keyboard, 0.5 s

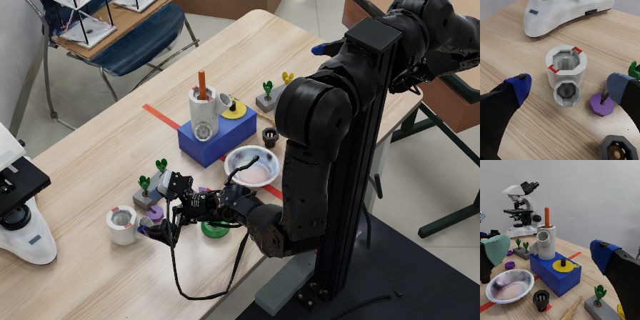R 175 897 1095, -97 -24 -5, -5 -1 100, 90. L -194 1030 777, -93 33 14, 15 0 99, 84. Camera 1126, 0 74 67, 100 0 0

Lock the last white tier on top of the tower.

L> a12 f11 k1 q1 x1
